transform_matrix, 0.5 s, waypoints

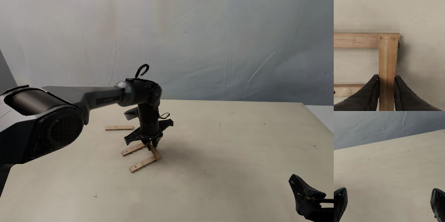R 176 -307 178, 95 -7 -31, -12 -98 -17, 100. L 394 53 39, 2 -2 -100, 51 -86 3, 17. Camera -1 5 507, 78 -1 -63, 1 -100 2
right matrix: 0.289 -0.125 0.949 0.176 -0.201 -0.977 -0.067 -0.307 0.936 -0.171 -0.307 0.178; gripper: 0.100
left matrix: 0.858 0.513 0.020 0.394 0.514 -0.858 -0.023 0.053 0.005 0.030 -1.000 0.039; gripper: 0.017

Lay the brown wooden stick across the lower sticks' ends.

right matrix: 0.288 -0.125 0.949 0.176 -0.201 -0.977 -0.067 -0.307 0.936 -0.171 -0.307 0.178
left matrix: 0.845 0.535 0.011 0.399 0.535 -0.844 -0.032 0.054 -0.007 0.033 -0.999 0.041; gripper: 0.000
